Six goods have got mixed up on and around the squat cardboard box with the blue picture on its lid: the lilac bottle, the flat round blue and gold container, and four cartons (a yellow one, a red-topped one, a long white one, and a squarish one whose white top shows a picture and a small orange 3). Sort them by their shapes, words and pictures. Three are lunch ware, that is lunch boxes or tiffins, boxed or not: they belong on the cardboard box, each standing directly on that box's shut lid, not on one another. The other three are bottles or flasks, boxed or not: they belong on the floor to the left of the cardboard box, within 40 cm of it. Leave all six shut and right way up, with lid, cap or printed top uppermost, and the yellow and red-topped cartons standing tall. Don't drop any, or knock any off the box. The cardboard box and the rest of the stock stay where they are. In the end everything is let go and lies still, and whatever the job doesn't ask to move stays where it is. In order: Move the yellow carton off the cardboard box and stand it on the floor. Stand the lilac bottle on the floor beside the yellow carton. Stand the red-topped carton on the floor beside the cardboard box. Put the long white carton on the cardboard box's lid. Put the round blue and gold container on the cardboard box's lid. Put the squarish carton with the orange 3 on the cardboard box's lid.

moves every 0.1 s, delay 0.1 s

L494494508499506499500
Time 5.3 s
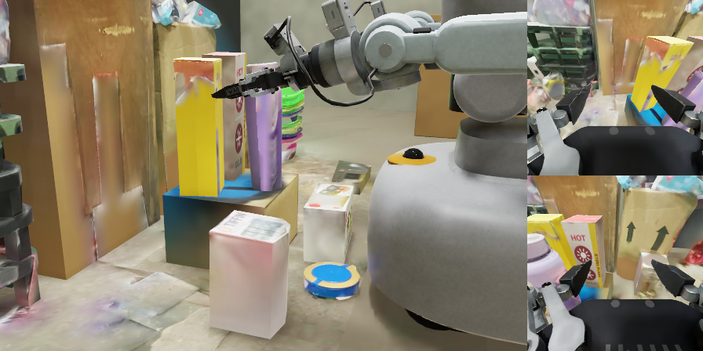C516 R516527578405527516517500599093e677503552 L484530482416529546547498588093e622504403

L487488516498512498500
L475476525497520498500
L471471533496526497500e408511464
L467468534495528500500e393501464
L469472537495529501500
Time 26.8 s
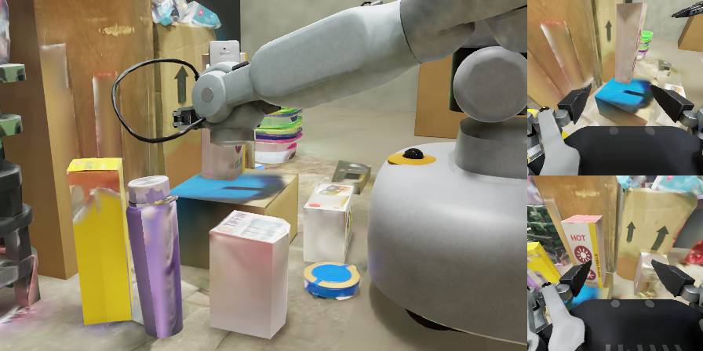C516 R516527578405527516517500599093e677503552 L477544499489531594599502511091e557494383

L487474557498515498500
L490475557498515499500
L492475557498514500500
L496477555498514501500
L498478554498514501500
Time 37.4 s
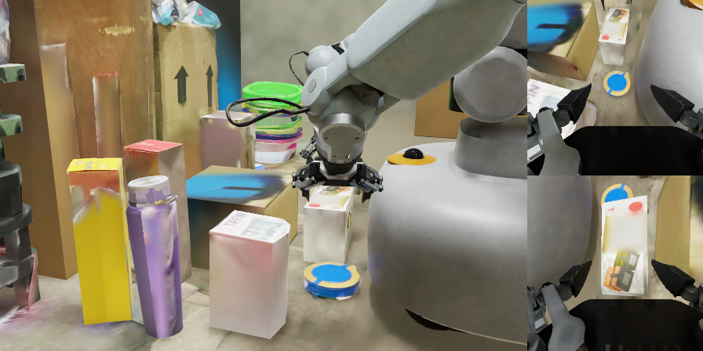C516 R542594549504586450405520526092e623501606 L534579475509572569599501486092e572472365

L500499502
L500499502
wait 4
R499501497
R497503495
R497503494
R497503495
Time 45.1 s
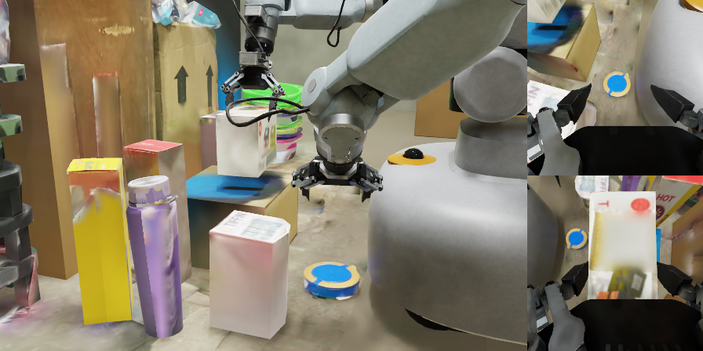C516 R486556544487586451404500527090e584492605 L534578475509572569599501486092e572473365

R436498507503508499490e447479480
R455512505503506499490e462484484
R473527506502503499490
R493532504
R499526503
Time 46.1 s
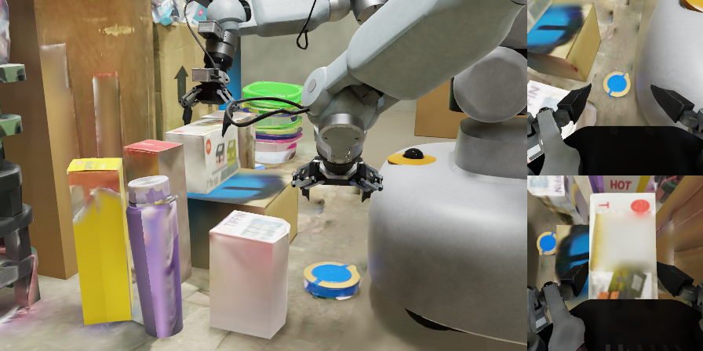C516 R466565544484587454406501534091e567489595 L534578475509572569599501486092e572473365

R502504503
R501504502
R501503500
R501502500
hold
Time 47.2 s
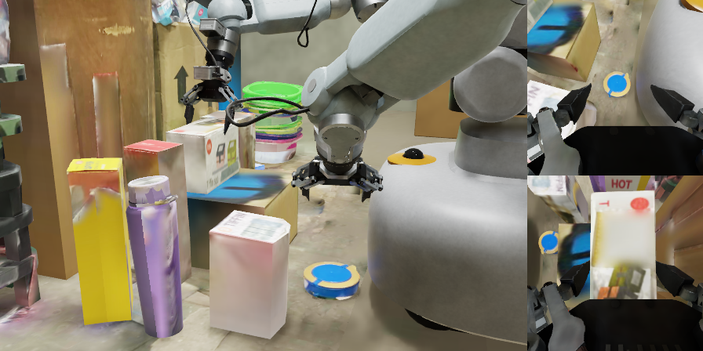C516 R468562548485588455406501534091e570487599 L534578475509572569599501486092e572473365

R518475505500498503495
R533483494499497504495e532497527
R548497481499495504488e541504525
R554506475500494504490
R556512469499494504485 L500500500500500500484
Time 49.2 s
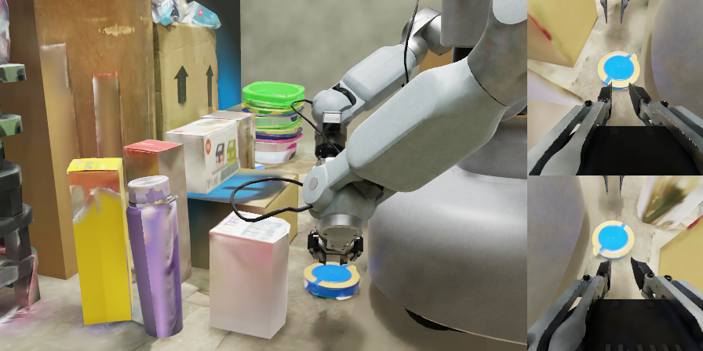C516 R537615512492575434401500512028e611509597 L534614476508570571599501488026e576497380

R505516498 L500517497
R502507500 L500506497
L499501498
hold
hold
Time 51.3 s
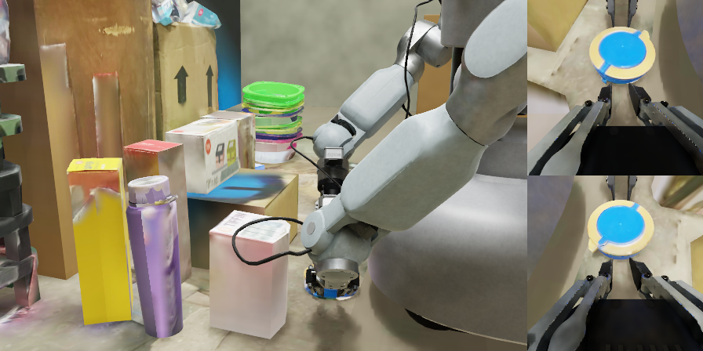C516 R537628507493575434401501512027e606515587 L534628479507571570599501489026e575507391

R501496489 L502496511
R501496489 L502496511503500500500
R501495489 L502496511503500500500
R501495489 L502496511
R501495489 L502496511
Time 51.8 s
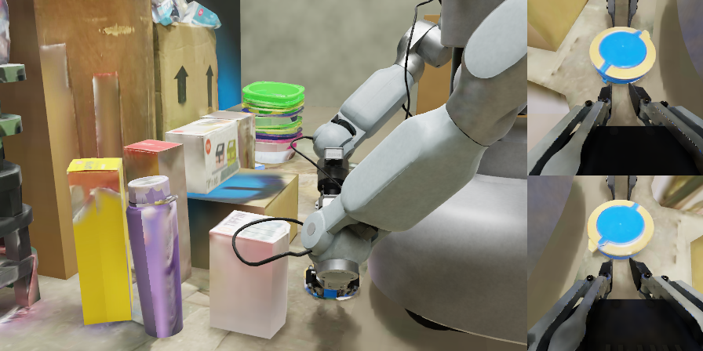C516 R537628507492575434401500512026e607514588 L534628479507571570599501489026e575506389

R501495489 L502496511
R501495489 L502496511
R500486489 L502486511
R500476488497499500500 L502476512
R499466488497499501500 L501466512503500500500
R498462490497500501500 L500462513504500500500
R499465489497499501500 L501465512504501500500
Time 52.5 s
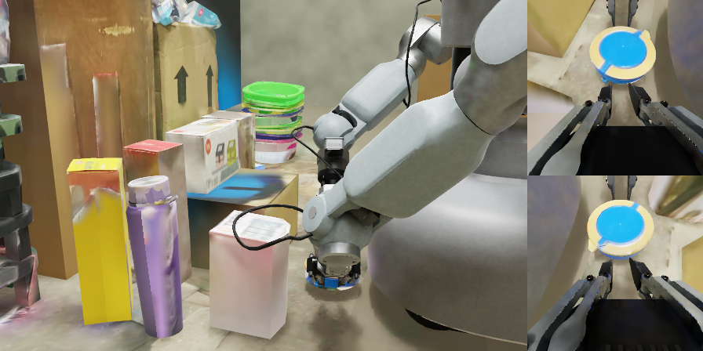C516 R537619507493575434401501512026e609513591 L534619479507571570599501489026e576503386

R500470489497499501500 L502470512503501500500
R500480489 L502481512
R500489490 L502489512503500500500
R501493489 L503493511503500500500
R501493489 L503493511503500500500
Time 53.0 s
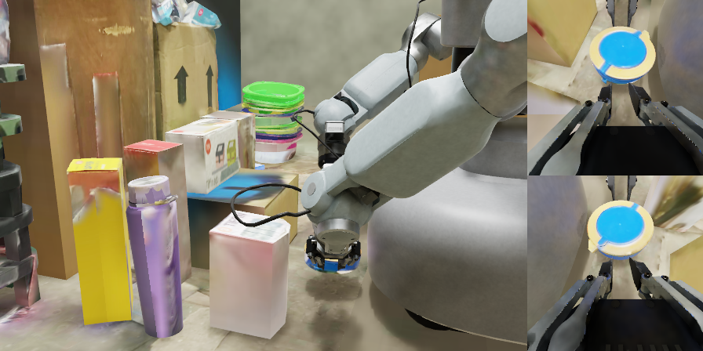C516 R537614507492575434401501512026e611510595 L534613479507571570599501488026e576498381

R500493489 L502493511503500500500
R500493489 L502493511503500500500
R500493489 L502492511503500500500
R500493489 L502492511503500500500
R500493489 L502493511
R500493489 L501493511
R500493489 L501493511
R500483489 L501483511
R501473490 L502473511
R500460490 L501460511503500500500
R500452490 L502453511503500500500
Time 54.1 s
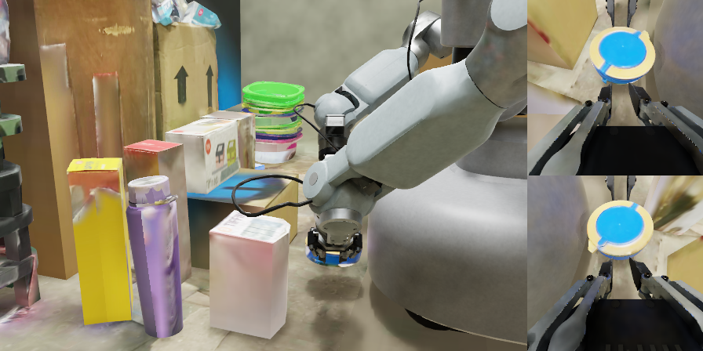C516 R538604507493575434401501513026e613508598 L534604479507571570599501489026e576493377

R499444491 L501445511503500500500
R498440493 L502440512503500500500
R493441502 L497442521503501500500
R489445512 L492445530503502500500
R481461526499500501500 L484459544504502500500
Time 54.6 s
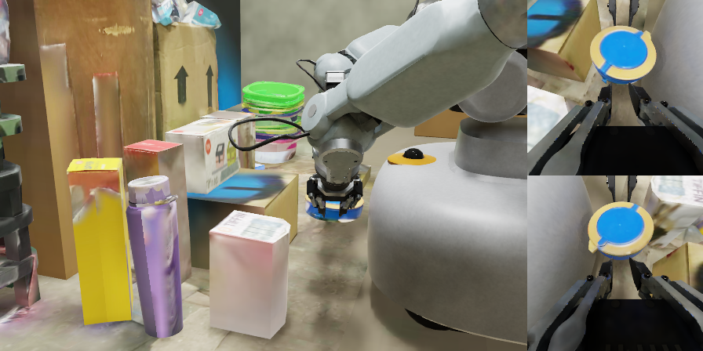C516 R536582511493574433401502512026e615502605 L532582483508571569599500489026e573486372

R476475535 L479472554504503500500
R474487541499501501500e497492507 L477484559503503500500
R473493541498502501500e496495504 L476489560503503500500
R473496541498502500500 L477492560504503500500
R473496541498502500500 L477492560504503500500
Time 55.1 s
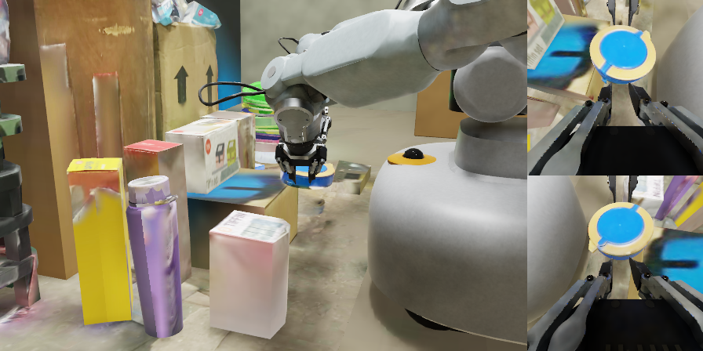C516 R523577534491575434401501515026e612496611 L519577506510571569599501485026e563499386

R472495541 L477492560503503500500
R472495541498502501500 L478492559503503499500
R472495540498502501500 L478492559503503499500
R471496538498502501500 L478494557502502500500
R474501530 L482500549502502500500
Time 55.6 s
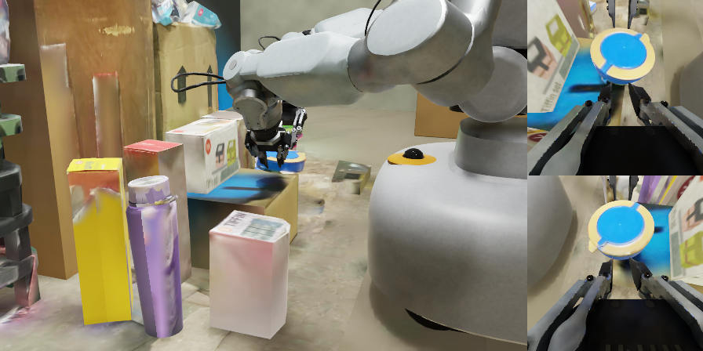C516 R509577561487575435402500519026e605494612 L504577534513571569598501481026e549510408

R478507522 L486506541502502499500
R487514507 L495514526502502499500
R493519497 L501517516
R497517490 L505516510
R497512491 L505511510
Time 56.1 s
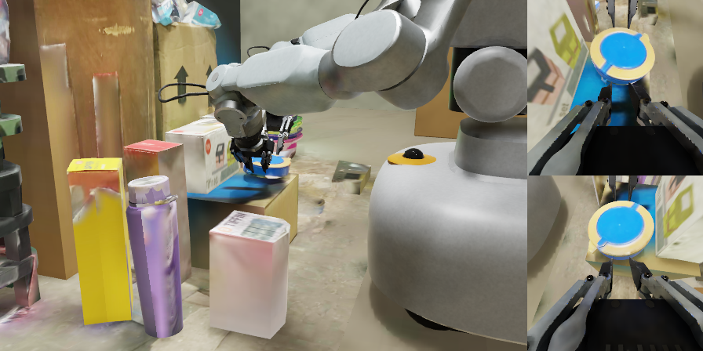C516 R505586568487575435402500520026e598494609 L500586540514571569598501480026e544513419

R497504491e495499499 L505502510
R498499490e497497501 L506496510
R498496491 L506494510
R498496491 L506494510
R498496491 L506493510
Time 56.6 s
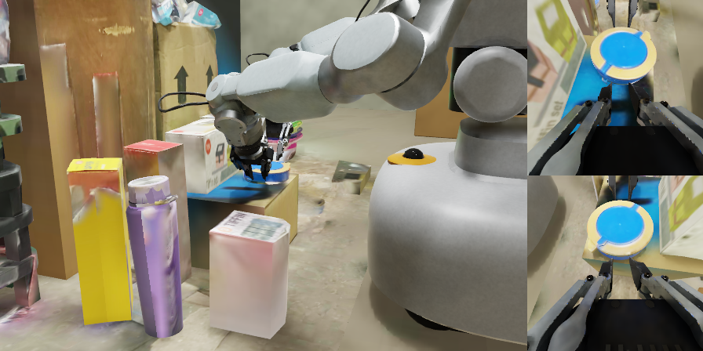C516 R505588567487575435402501520026e597494609 L500587540513571569598501480026e544513420

R498496491 L506493510
R498495491 L506494510
R498495491 L506494510
R499498495499500500500 L503497505501500500500
R500501500500500500500 L500501500
R501500503 L499500497
R502499506 L499500493
R502488509 L499488491
R501477511 L499477492
R498467497501501503500 L496467483500500500500
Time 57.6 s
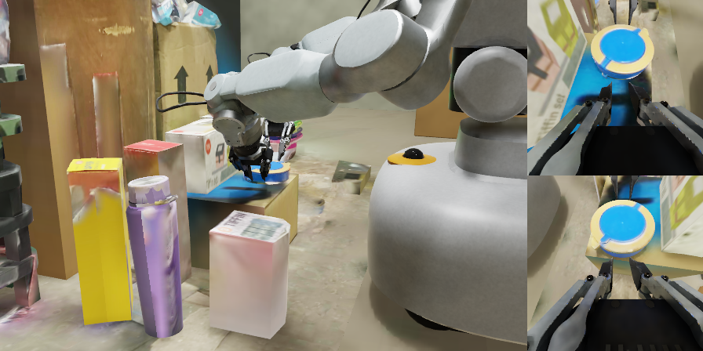C516 R506583570487575435402500521026e600493611 L499582536514571569598501480026e544511414

R498463482501502505500e521485516 L495465471
R502479458500501506505e522495509 L492480456500501501505
R504497444501501507505 L493496449500502501505
R506506434500501507507 L495504442499502500507
R504505435500501508505 L495502442499501501505
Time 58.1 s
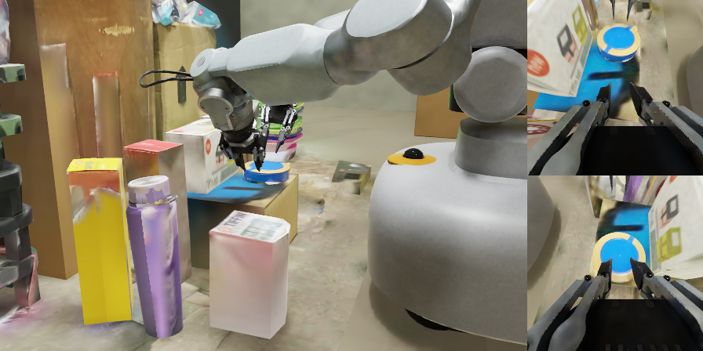C516 R505578549473574438404488526032e607494612 L495577511515572568597502477031e546502398

R501506436501501508507 L497498442499501501506
R502507435501500508505 L502495443500502500500
R502506435500500508507 L503492443500503500505
R502507437500501507505 L505491443499503500500
R501507437501501507507 L501495443498502500506
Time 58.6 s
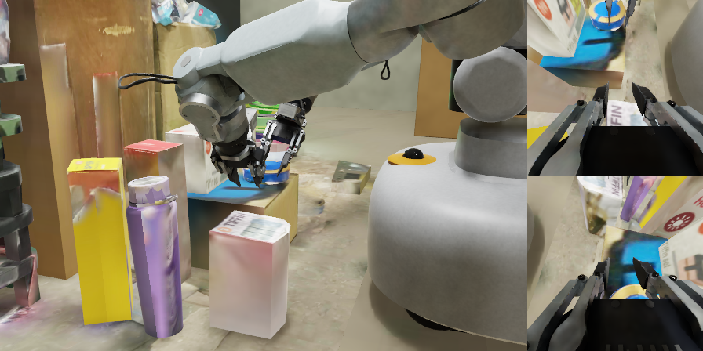C516 R503582522462571441408474528040e610502604 L495574483517573566596503472038e550493384

R501507437501501508505e501527469 L498500443498502499500
R502506439501501507506e502526467 L493509443498502499506e505488489
R503507442500502506505 L488516443
R501504455500501505505 L485522447497500500506
R503505466500500503500 L483524450497500500500
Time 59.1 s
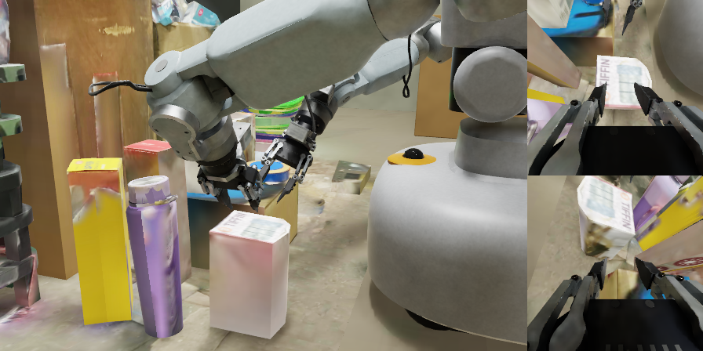C516 R503585493451567444413462530048e610513591 L492579455520575563595502468045e552486378

R500503486 L485519463498500500500
R502502495 L490516473498500499500
L495508488
L498503497e496497500
Le497496499
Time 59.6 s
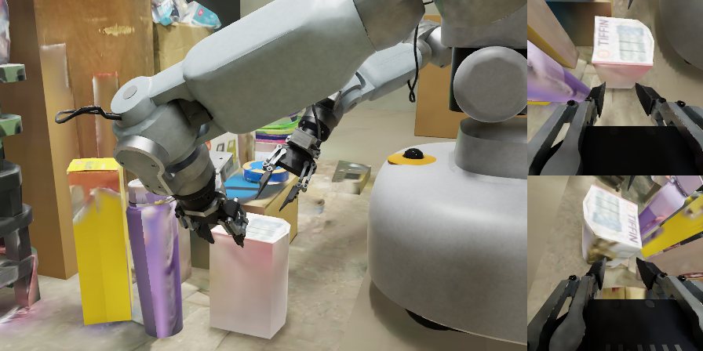C516 R503585489450566444413460530049e609515587 L488585444521577561594501467048e549487380

hold
L499499501
L499499501
hold
R499511497 L500510504
R498521493500501500500 L500520507
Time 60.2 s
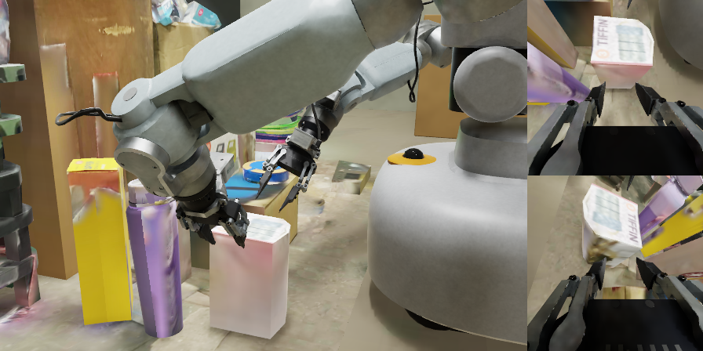C516 R502588490449566445414460531049e609516585 L487587444520576561594501467048e548488382

R499528489500502500500 L502529510500502500500
R499531488 L501532510
R498525485 L502526513
R495518484 L505519514
R495505482 L506508515500501499500e495501504
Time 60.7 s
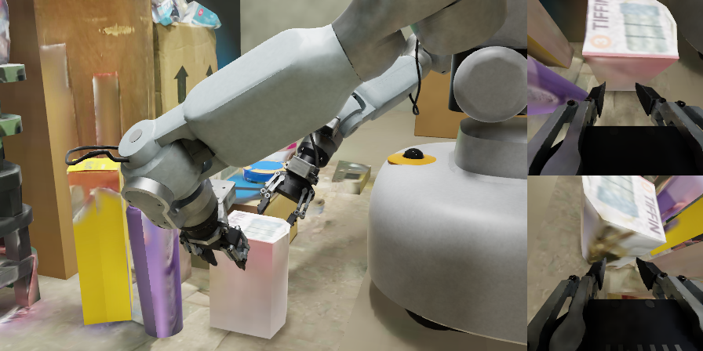C516 R501600484449566445414460532049e607519579 L488599450521576561594501466048e546494387

R495498483499500500500 L506502516e496499501
R495493485498499501500 L504498513501501500500
R496492486497499502500 L504498514503501500500
R496482488498499502500 L504488513503501500500
R496471488 L503477513503501500500
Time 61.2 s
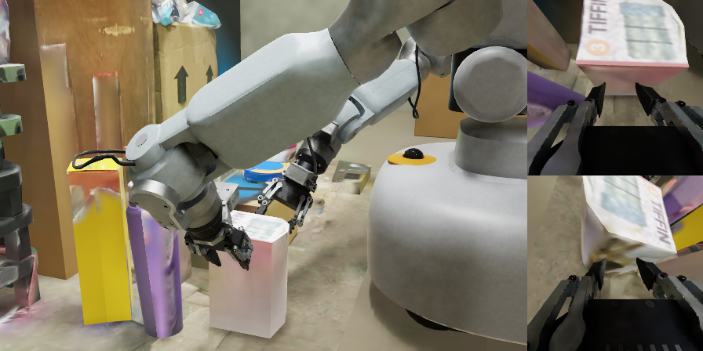C516 R500600481449567446414460532049e605519577 L490599453522576561594500466048e546493387

R496458487497498502500 L502466512503502500500
R495451488496498502500 L501461512503502500500
R495454488497499503500 L503465512503501500500
R495460488497499503500 L504472512503501500500e500484488
R498473488497498502500 L506484511502502500500e498490494
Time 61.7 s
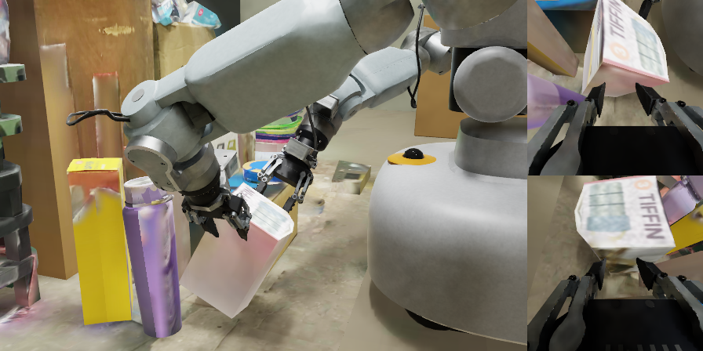C516 R500586480449567446414461532049e606518580 L489584453521576561594501466048e547486381

R497482489497498502500 L505493512502502500500
R497486490497499502500 L505496512503502500500
R497487489497499502500 L505497511503502500500
R497487489497498502500 L504497511
R497487488497498502500 L504497511
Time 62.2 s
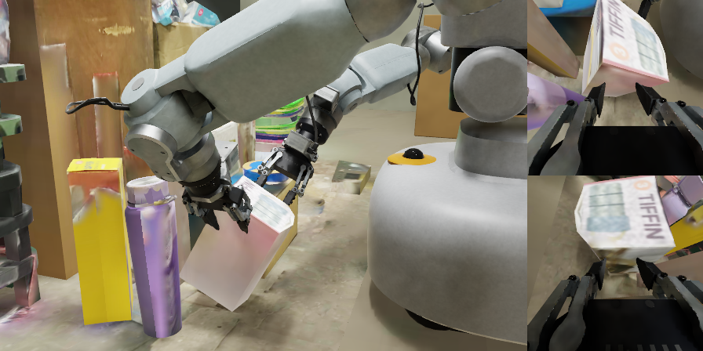C516 R500585480449566446414460532049e606518581 L489583453521576561594501466048e547484379

R497487489497499502500 L505497511
R497487489498499502500 L504497512
R500479490497498502500 L508489513
R504470491495497503500 L511480514
R506459493494497503500 L513468516
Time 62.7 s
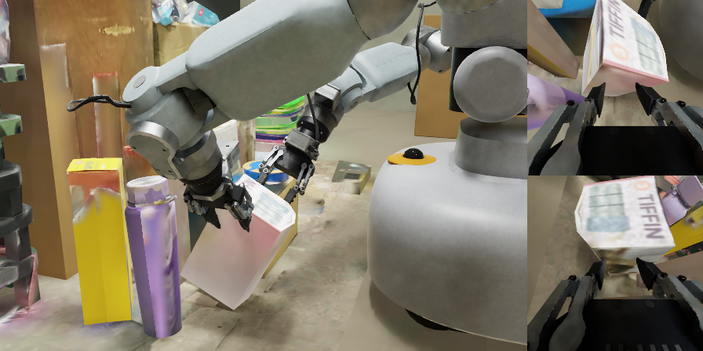C516 R501582481449566444414460532049e607517583 L490580453522576561594501466048e547482378

R507453495495498503500 L514462517
R505446497495498503500 L512455519502502500500
R503442498495497503500 L511451520502502499500
R499440502495497503500 L508449522503502500500
R498439504495497503500 L506449523503502500500
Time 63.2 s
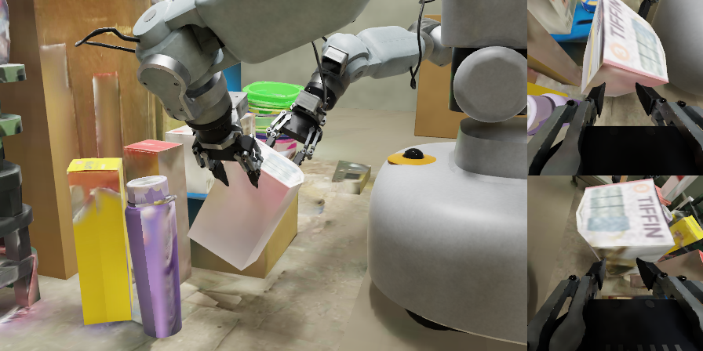C516 R504560485450562440413462532049e611512592 L493558458522576561594500466048e549471371

R499444512496497504500e507491515 L508453532503502500500
R501449520496497504500e512489517 L510458539503502500500
R504463530495498503500 L514470548503503500500
R506473535495497503500 L516480553503503499500
R507484539496497503500 L518489558503503499500
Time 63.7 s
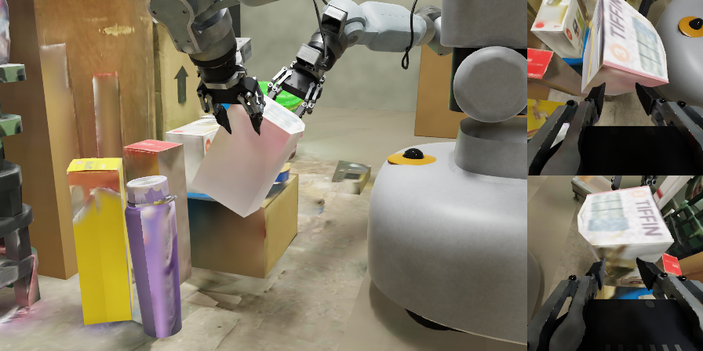C516 R506546500450559436413461532049e617505601 L495544473521576561594500467048e547470372

R507488540496498503500 L518493557502502500500e486522518
R508490540497498502500 L519494557502502500500e486522520
R508492539498498502500 L520494557503503499500
R506493535 L518495552503503499500
R505494530 L517495546503503500500
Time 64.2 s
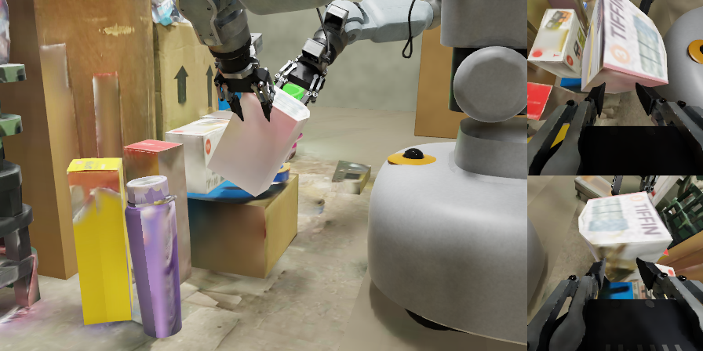C516 R510545525450557434414460531049e628494612 L499544498521576561595500468048e541481381

R503501515 L515502533503503500500
R501507504 L513508522503503499500
R501503495497499501500 L512505513502502498500
R500496492497499501500 L510499510502502499500
R499491490498499502500 L509496509502502499500
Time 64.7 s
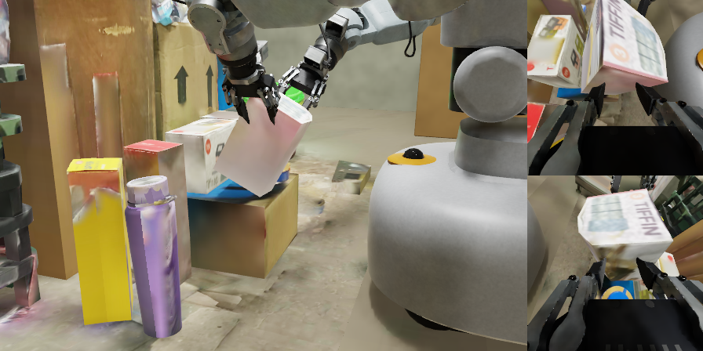C516 R511549531450557435414460531049e631491614 L501548503521576561595500467049e539486385

R498491490498498502500 L509496509502502499500
R499491490498498502500 L509495509502502499500
R498490490497498502500 L509495509502502500500
R498490490497499502500 L509495509502503500500
R499490490498499502500 L509495508502503499500
R499490489498499501500 L509495508502502499500
R499490490498498502500 L508496509503502499500
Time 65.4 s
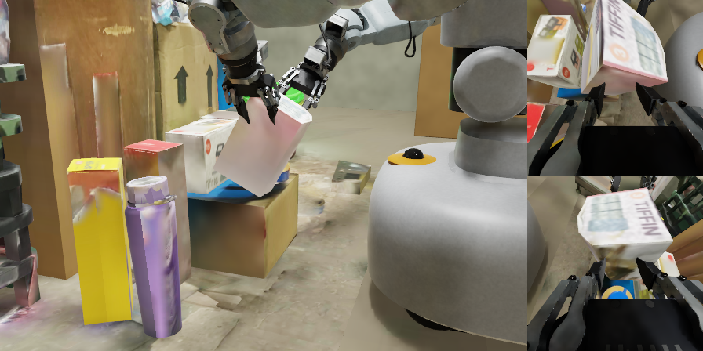C516 R511549531450557435414461531049e631491614 L501548503521576561594500467049e539486385

R499490490497498502500 L508496509503502499500
R498490490497498502500 L508495509502502499500
R498490490498499502500 L509495509502502499500
R498490490498499502500 L509494509502502499500
R498490490498499502500 L509494509502502499500
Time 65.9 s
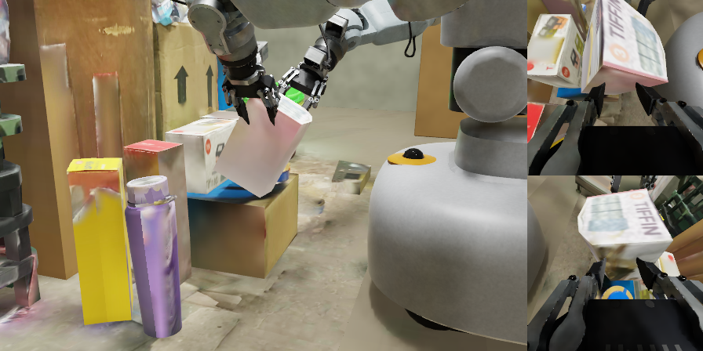C516 R511549531450557435414460531049e631491614 L501548503521576561595500467049e539486385

R499490490497498502500 L509495509503502499500
R499490490497498502500 L509495509503502499500
R499490490498499502500 L509495508502502499500
R498490490 L508494508502502499500
R498490490498499502500 L508494509502502499500
